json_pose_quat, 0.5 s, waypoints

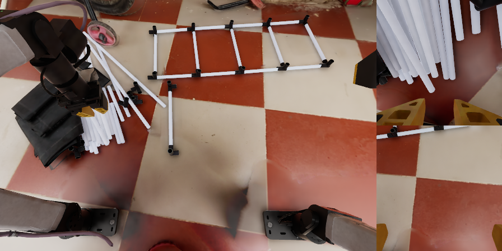R 277 -364 306, 47 -2 -88, -4 -100 0, 94. L 296 275 129, -10 -3 -99, 27 -96 0, 24. Camera 71 -4 558, 39 2 -92, 1 -100 -2
{"right": {"position": [0.277, -0.364, 0.306], "rotation": [0.007, 0.970, -0.019, 0.243], "gripper": 0.094}, "left": {"position": [0.296, 0.275, 0.129], "rotation": [0.006, 0.989, 0.137, -0.053], "gripper": 0.024}}

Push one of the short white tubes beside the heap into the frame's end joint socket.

{"left": {"position": [0.298, 0.254, 0.048], "rotation": [0.016, 0.974, 0.199, -0.111], "gripper": 0.018}}
